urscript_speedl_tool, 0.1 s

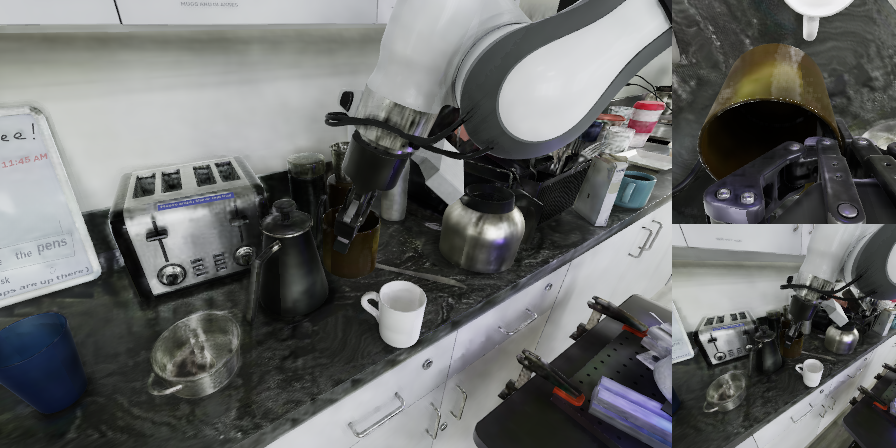R 3 265 407, -31 95 9, -32 -2 -95, 7. Camera 434, -1 49 87, 100 3 0

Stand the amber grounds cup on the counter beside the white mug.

speedl(in_tool([-0.011, 0.146, -0.001, 0.00, 0.00, 0.00]), a=5)
rq_move(254)
